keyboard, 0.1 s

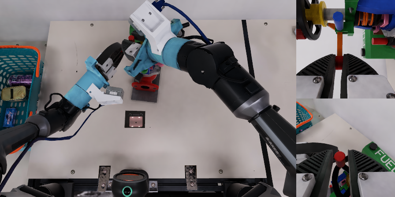R -43 455 288, -60 58 55, 66 -2 75, 22. L -86 523 300, 60 0 80, -1 100 0, 11. Camera 709, -1 96 28, 100 1 0

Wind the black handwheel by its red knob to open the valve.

R> x22 L> x11
